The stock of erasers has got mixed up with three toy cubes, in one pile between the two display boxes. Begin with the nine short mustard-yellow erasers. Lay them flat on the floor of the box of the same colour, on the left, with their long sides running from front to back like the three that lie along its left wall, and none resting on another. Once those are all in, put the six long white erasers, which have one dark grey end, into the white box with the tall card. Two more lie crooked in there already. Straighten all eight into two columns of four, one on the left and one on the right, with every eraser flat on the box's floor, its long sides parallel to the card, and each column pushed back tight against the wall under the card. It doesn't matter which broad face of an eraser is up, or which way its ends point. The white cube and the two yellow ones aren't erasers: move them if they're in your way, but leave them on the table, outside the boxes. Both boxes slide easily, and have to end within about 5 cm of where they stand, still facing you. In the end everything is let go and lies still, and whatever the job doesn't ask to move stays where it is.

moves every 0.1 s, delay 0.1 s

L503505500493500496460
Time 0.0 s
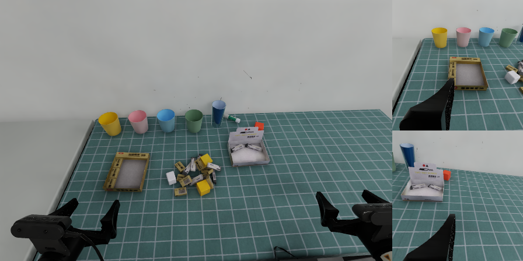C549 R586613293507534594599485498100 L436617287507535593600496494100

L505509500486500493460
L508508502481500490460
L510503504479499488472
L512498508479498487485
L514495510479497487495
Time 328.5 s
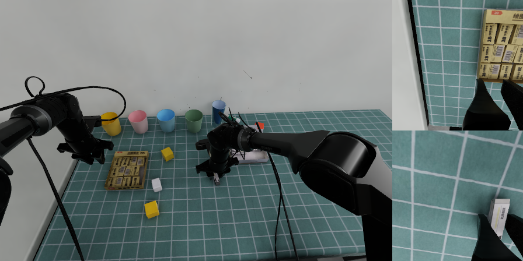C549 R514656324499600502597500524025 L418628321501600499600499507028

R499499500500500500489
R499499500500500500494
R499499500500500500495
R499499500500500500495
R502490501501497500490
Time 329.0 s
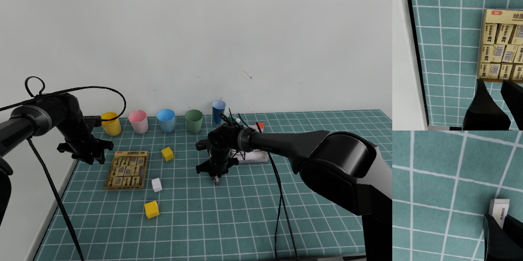C549 R514656323499600502597500524014 L418628321501600499600499507028

R505480503502494499490
R509478505504487498504
R514480506505482496500
R517484507505479495500
R519488506504478494500
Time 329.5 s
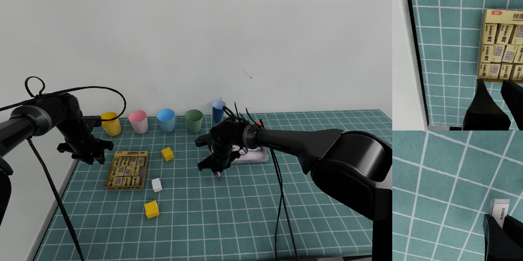C549 R515649326499600507593498537014 L418628321501600499600499507028

R520490507504478494500
R520490507505477494500
R520492508505477494500
R519493509506477495500
R517494511506477496500
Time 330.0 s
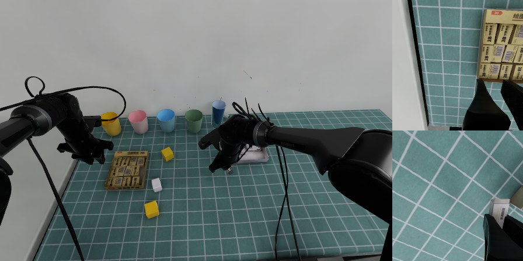C549 R523646328504599514576488564014 L418628321501600499600499507028

R517495511506477496500
R518496512506477496500
R518498512506478496500
R518499512507478496500
R518499512507477496500
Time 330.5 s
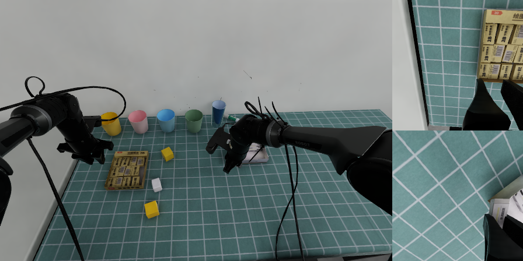C549 R531644332503598522552480583014 L418628321501600499600499507028

R518499512507477496500
R518498512507477496500
R518498512507477496500
R518499512506477495500
R517499513506477495500
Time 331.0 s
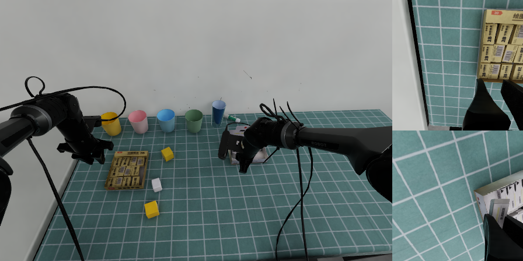C549 R539645337500595530523471593014 L418628321501600499600499507028

R517500512507477496500
R521500514506482497500
R522501514504488498500
R521501514502493499500
R517501511502495500500
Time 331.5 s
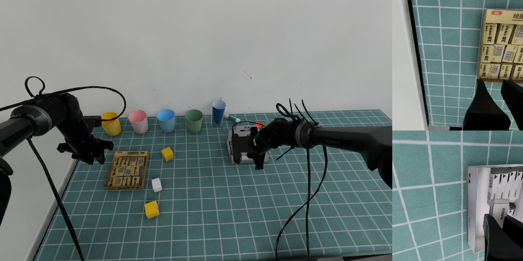C549 R548645342497593536497464593014 L418628321501600499600499507028

R514502509501496501500
R511503507
R509503505500498501500
R507504504
R505504503
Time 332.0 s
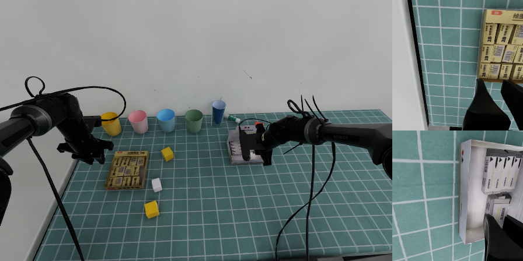C549 R554645346495593537492463592014 L418628321501600499600499507028

R505505503
R506505504
R505505504
R503504503
R500503503
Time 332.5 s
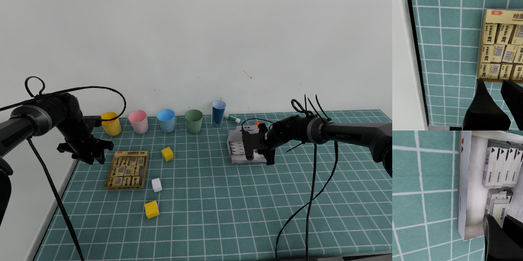C549 R556645347495593537491463592014 L418628321501600499600499507028

R499503502
R499502502
R499502502
R499502502
R500501502
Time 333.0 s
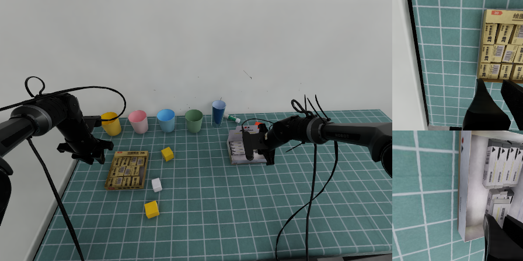C549 R556646347495593536491463593014 L418628321501600499600499507028

hold
R500499502
hold
hold
hold
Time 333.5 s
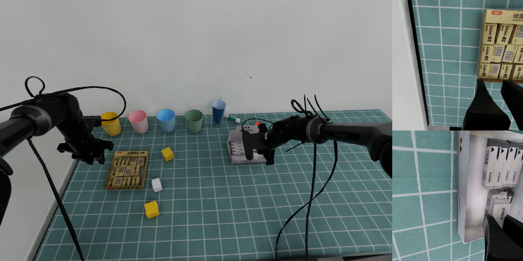C549 R556646347494593537492463593014 L418628321501600499600499507028

hold
R501503500
R502506500501500499500
R503508501
R503509500500501499500
R504511498499502498500
R505512497499502498500
R505512497
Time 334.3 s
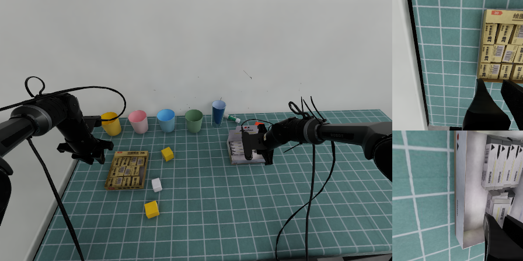C549 R557649349496592538493462592014 L418628321501600499600499507028

R505511497499501498500
R504509496
R504510496
R503511496
R502512496
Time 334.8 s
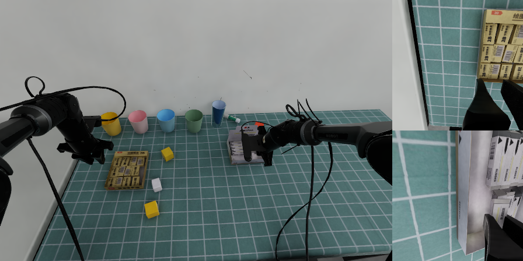C549 R557651349497592538493462592014 L418628321501600499600499507028

R502512495
R502508495
R502506495
R502504495
R502504495
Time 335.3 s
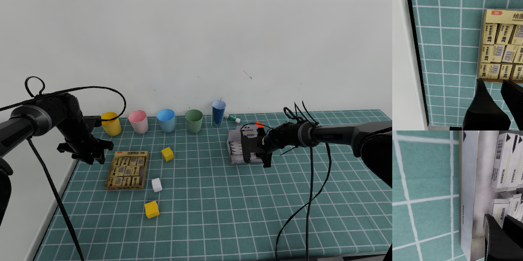C549 R558654349497592538494461592014 L418628321501600499600499507028

R502504495
R502504495
R501503496
R501502497
hold
hold
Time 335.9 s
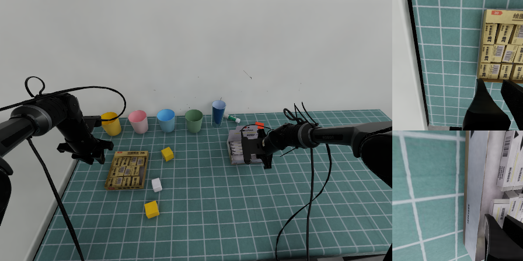C549 R558655348498593537493462592014 L418628321501600499600499507028

hold
hold
R499499500500500500514
R499498500500500500510
R500498500500500502505
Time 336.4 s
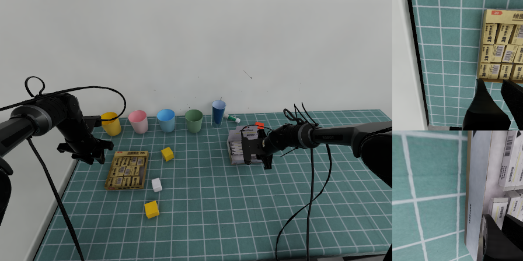C549 R558655348498593537493463593021 L418628321501600499600499507028

R500498501500500503500
R500498506
R500498510
R499497514
R499497516
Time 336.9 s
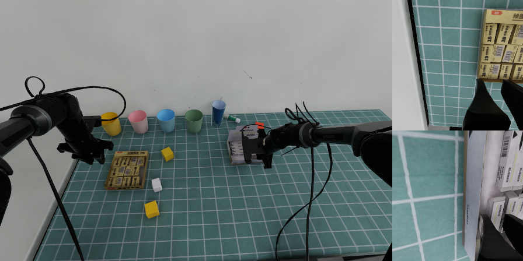C549 R558655349495593537494462592024 L418628321501600499600499507028

R500498510
R501499505
R501499502
R501499502
R501488498
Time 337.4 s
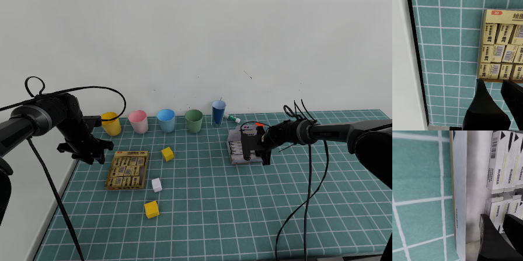C549 R558655352495593538494462592024 L418628321501600499600499507028

R502477494
R499469488498500501500
R497465485497500502500
R489462470491499504500
R482457458486498506500
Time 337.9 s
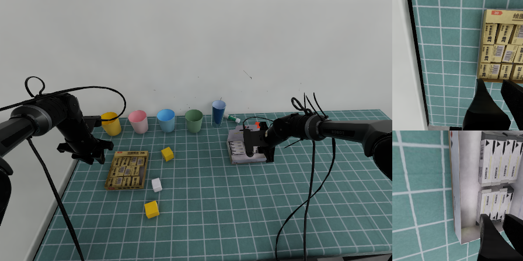C549 R557644348494594534495465594024 L418628321501600499600499507028

R484467467489498505500
R488480480493499503500
R493492492
R496495497
R497495498
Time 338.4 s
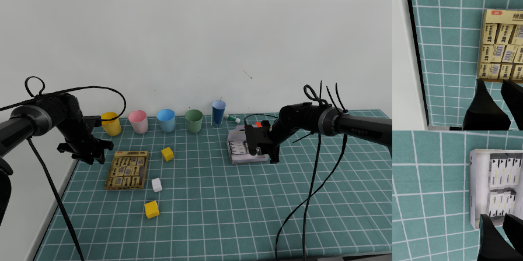C549 R554637340490597524495476597024 L418628321501600499600499507028

R497495499
R497495499
R498496499
R499497499
hold
hold
